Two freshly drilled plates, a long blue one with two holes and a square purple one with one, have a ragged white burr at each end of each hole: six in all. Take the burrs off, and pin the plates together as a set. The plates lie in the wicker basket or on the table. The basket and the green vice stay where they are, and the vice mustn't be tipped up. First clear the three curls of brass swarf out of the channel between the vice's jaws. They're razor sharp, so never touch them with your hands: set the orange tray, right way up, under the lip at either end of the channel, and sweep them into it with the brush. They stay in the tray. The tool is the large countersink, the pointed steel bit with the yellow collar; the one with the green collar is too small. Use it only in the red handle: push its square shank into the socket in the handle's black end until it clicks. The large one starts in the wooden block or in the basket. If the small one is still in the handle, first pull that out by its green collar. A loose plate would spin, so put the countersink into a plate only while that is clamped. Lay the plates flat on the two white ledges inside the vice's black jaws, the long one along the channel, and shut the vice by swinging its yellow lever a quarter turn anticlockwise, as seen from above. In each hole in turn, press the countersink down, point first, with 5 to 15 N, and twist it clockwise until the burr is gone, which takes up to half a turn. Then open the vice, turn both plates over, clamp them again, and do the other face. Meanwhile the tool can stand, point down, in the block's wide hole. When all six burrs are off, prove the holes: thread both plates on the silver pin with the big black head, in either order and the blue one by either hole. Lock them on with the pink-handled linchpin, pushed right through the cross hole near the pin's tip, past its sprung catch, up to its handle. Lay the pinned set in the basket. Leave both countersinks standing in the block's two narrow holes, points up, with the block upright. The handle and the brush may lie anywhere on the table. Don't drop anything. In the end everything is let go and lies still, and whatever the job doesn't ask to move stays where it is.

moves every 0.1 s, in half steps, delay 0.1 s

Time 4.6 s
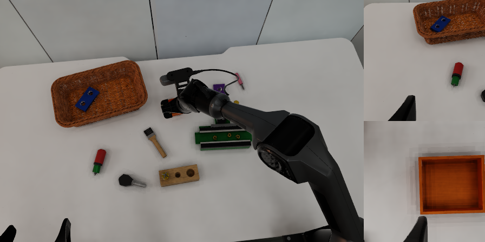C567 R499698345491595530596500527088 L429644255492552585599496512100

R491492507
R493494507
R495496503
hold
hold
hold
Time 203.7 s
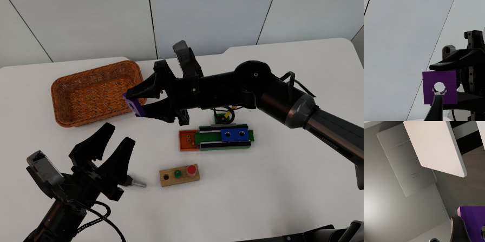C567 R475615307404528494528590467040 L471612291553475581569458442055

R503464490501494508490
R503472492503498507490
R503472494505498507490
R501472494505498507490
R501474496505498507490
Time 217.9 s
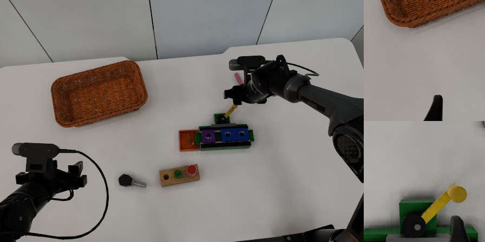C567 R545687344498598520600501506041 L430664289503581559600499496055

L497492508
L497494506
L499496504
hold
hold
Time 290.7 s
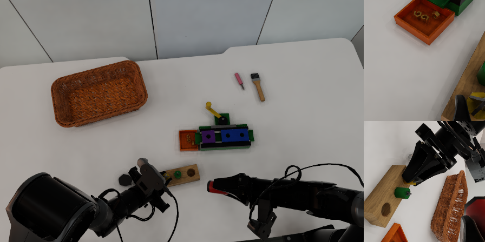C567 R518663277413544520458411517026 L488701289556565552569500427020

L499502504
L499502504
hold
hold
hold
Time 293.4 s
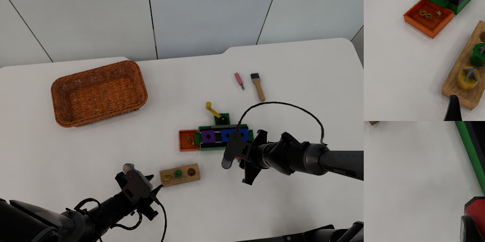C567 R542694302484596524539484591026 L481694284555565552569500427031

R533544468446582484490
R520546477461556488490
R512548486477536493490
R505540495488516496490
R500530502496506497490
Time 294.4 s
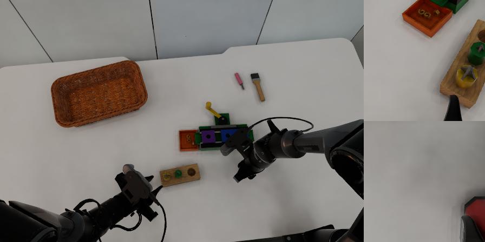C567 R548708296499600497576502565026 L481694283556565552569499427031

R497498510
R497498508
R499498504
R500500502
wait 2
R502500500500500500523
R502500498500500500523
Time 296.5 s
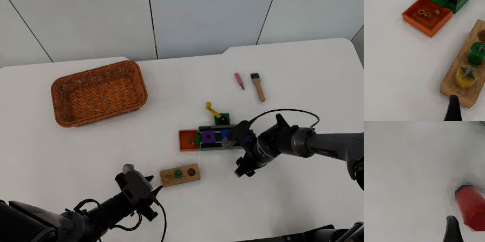C567 R547697299498600499577502564047 L481694283556565552569499427031

R444470595510534501493
R430472621514546502493
R421468638516558504495
R418466644515562506500
R426466635515564508500
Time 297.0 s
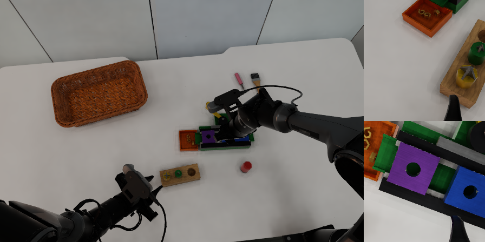C567 R532691325496599512593499536040 L481694283556565552569499427031

R433466624515562508500
R456474582509546505500
R475482549506530503500
R489492517500512498500
R496498501
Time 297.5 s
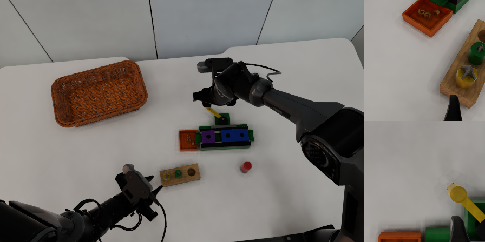C567 R523687344497598522600502506040 L481694283556565552569499427031

R499500496
R499498496
R499498496
R499498496
hold
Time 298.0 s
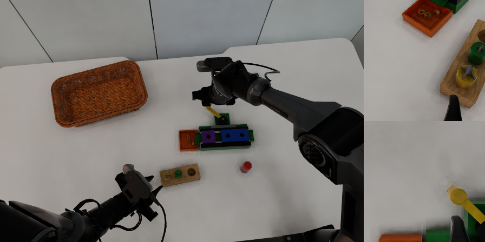C567 R523687343498598521600501506040 L481694283556565552569499427031

hold
hold
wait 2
R497506504
R493514507
R486532512
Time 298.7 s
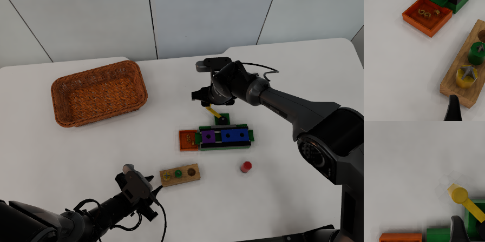C567 R522687343498598521600500507040 L481694283556565552569499427031

R480546515
R484552516
R488552516
R491544517
R493540519503502505500
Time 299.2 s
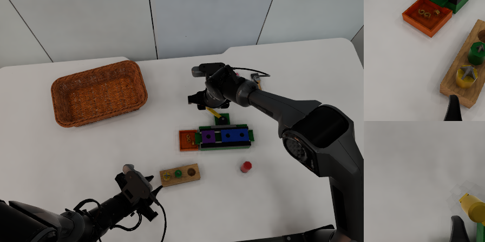C567 R520697345500598518600498507040 L481694283556565552569499427031

R495526518503502505500
R498516516503502505500
R498504512503502505500
R498500512505502505500
R498498512503502505500
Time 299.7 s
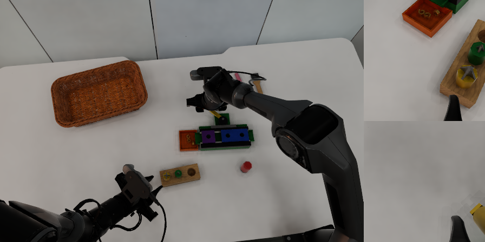C567 R519702345500598519600499507040 L481694283556565552569499427031

R501498510
R501498508
R501500508
R501498508504500503476
R501500504502500502476
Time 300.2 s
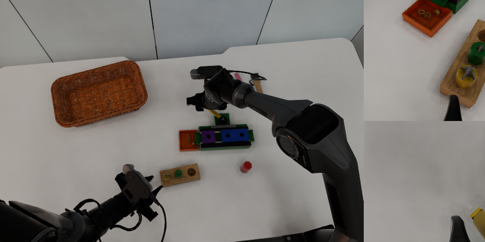C567 R519702346499598520600500506035 L481694283556565552569499427031

R500500502500500500487
hold
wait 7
R504500503
R509500509
R521500519
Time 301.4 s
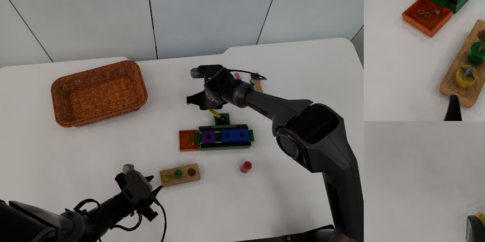C567 R519701347498598520600500506017 L481694283556565552569499427031

R534500529
R550500534
R562500533
R567500524
R569502514
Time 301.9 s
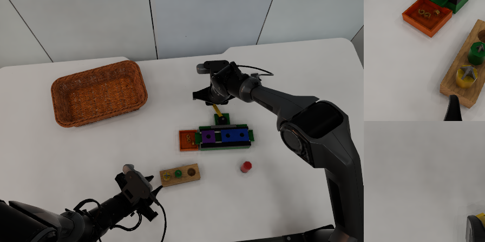C567 R525701351498598520600501506017 L481694283556565552569499427031

R564502501
R560502493
R551502485
R543502480
R536502477
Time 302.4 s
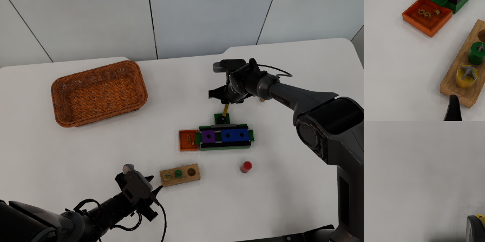C567 R537702351499598520600500505017 L481694283556565552569499427031

R530502476
R521502481
R514500484
R508500489
R505500491
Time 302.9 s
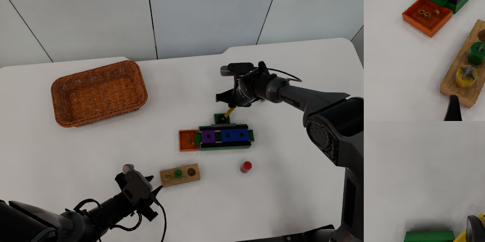C567 R541702349498598520600501505017 L481694283556565552569499427031

R503500492
R503500492
R503500492
R503500494
R501500494
R501500494
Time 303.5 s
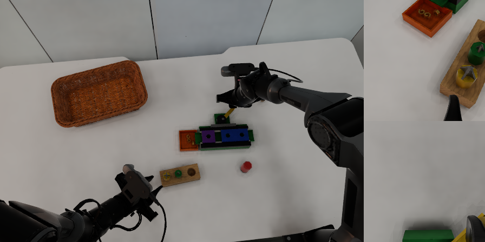C567 R541702349498598520600501506017 L481694283556565552569499427031

R503500494
R503500496
hold
hold
R502500498500500498523
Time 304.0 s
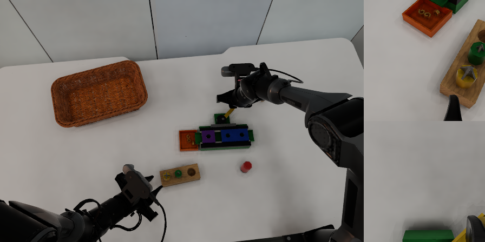C567 R541702349497598521600501506017 L481694283556565552569499427031

R502500498500500498523
R500498502502500500513
R497496506
R497496506
R497498506
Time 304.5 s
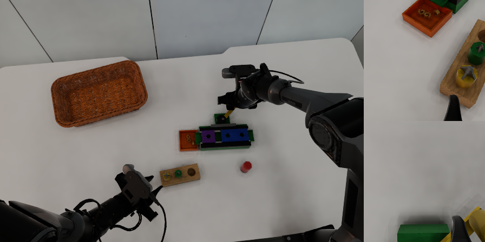C567 R542702347499598519600500506039 L481694283556565552569499427031

R497500506
R495490505 L491504507504504511525
R495480503 L482510515507506521525
R495462503 L459518530511518548513
R496448501 L440522548514526569500
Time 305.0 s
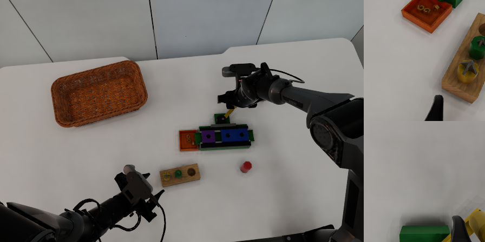C567 R542699348498598521600501506039 L479695284551569551565508424055

R496454497 L426522550510534582500
R494464499 L417522542501540587500
R494480499 L418516524488546581500
R492490499 L422510511477550575500
R492494499 L430504496468548564500
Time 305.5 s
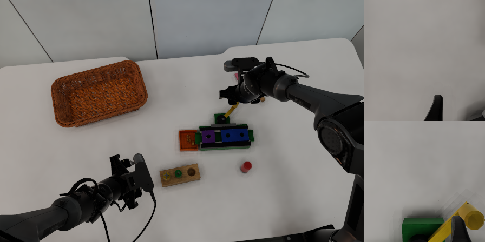C567 R542694348499598521600500505039 L463699291520589540528534410055

R492494499 L453500489474540543500
R492494499 L461496478465544535500
R492494499 L470488471457548528500
R494494501 L470482467452554527500
R496496501 L479488467459542518500
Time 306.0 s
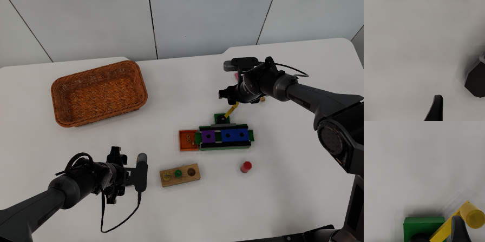C567 R542693348499598521600500506039 L455697289505598518492518402055

L488496470468528510500
L495500481481514503500
L499502492490506503500
L499502496494502501500
hold
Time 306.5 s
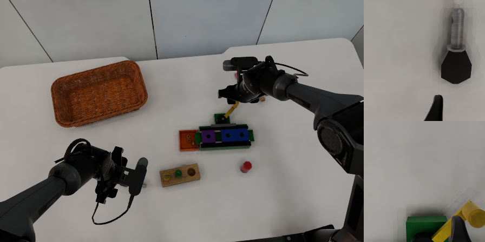C567 R542693348498598521600501506039 L453696285500600502476502403055

hold
hold
hold
hold
hold
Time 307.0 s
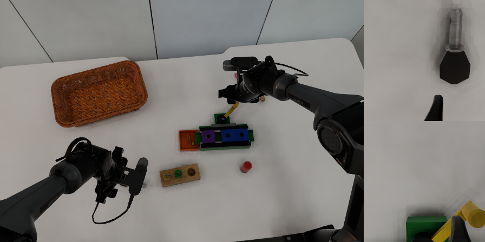C567 R542693348498598521600501506039 L453696285500600501475500403055

L504508503
L505516507
L510534512
L515548520
L513554522
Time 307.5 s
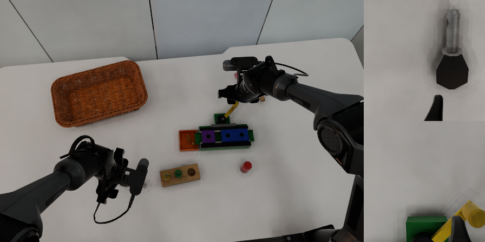C567 R542693348498598521600501506039 L453700285499600497475497403055

L511552520506500499500
L510546516506500499500
L506542511
L505530509
L503520507
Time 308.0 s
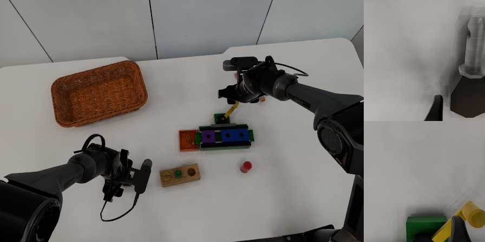C567 R542693348498598521600501506039 L454710287499600498476498403055

L504510503
L502506502
L502504500
hold
hold
hold
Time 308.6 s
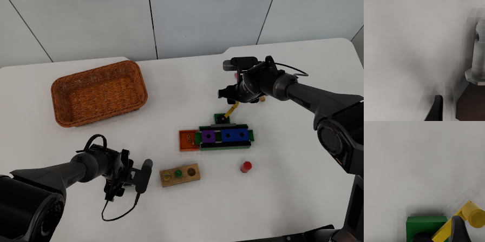C567 R542693348498598521600501506039 L454711288500600499476499403055

L502502500502500500460
L500502498500500500460
L500500498500500500460
L500500498500500500467
L500500498500500500467
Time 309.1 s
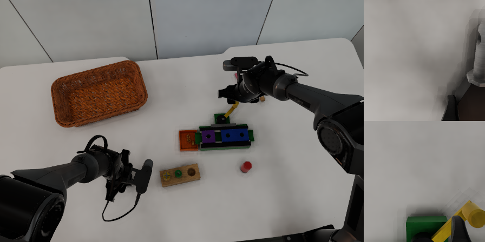C567 R542693348498598521600501506039 L454712288500600500476500403034

L500500498500500500467
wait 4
R498498484500500502540 L500494498
R497496465500500502540 L500488498
R496494419498500500540 L500466500
R495494382498502500527 L501444506502498498490
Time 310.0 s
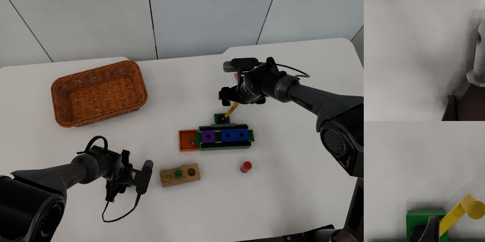C567 R541691343498598520600501507085 L454711287500600500476500403034

R502496365500502500514 L508432527519482493490
R509498366 L513430550535468485490
R512500405 L525434578555448470490
R509502441 L532434600569436456490
R506502475 L539416607576428438490
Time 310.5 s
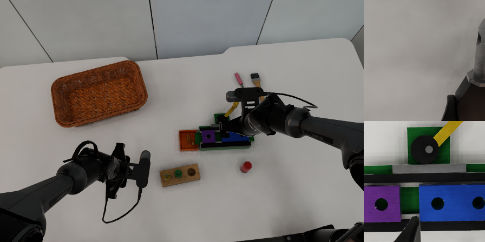C567 R542690321499598519600500506098 L457701293507598519494519402034

R504504488 L541396605577428426490
R503504494 L542370589574434412490
R503506494 L546350573571444401490
R503506494 L541340548563458400490
R503506496 L532336531557466401490
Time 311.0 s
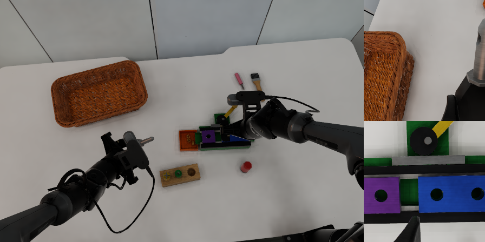C567 R543689319498598520600500506098 L466682308530567568554547430034

R503504496 L519370519541478427490
L510404512530488450490
L504442511518494474490
L501464510512496488490
L498472512509498493490
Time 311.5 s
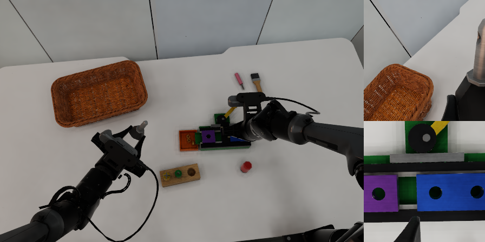C567 R543690319499598520600500506098 L470665310540538583578533447034

L496476512509498495490
L496476512508498497490
L498476512508498497490
L499480510507498497490
L499484508
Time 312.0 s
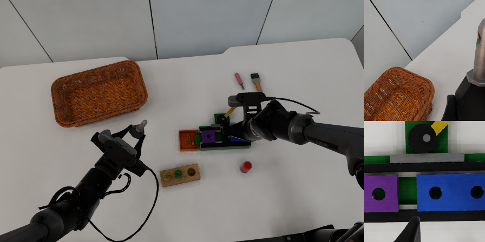C567 R543690319498598521600500506098 L470664311541536584579533448034

L499488508
L499492506
L499496504
hold
hold
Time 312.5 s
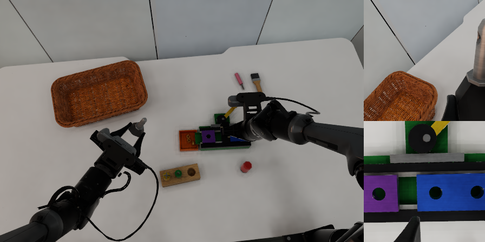C567 R543690319498598521600500506098 L470662311541534585579533449034

hold
R495508503
R491514505
R484532512
R477550519
R478556523
R482554524
R489550521
